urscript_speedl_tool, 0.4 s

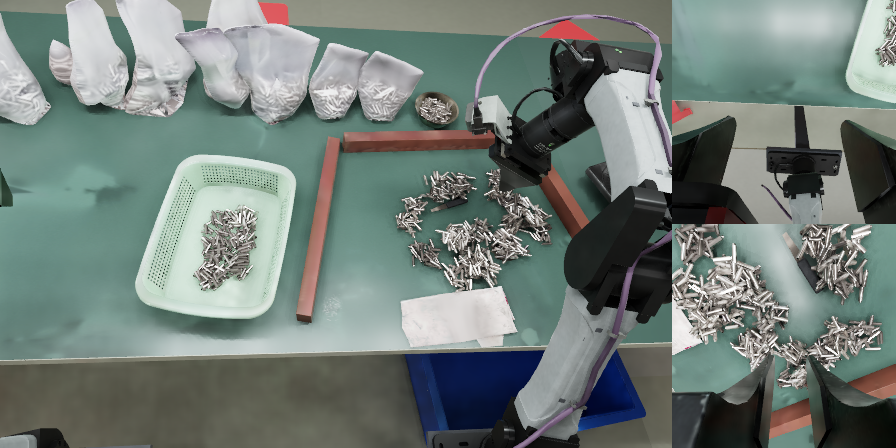R 346 591 438, -36 93 8, 24 0 97, 26. L -365 419 252, -4 89 46, 100 1 6, 87. Camera 736, 8 87 49, 100 -9 0

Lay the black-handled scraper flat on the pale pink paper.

speedl(in_tool([0.014, -0.003, 0.047, 0.09, -0.21, -0.29]), a=5) # right
rq_move(180) # right
speedl(in_tool([0.000, 0.000, 0.000, 0.00, 0.00, 0.00]), a=5) # left
rq_move(0) # left
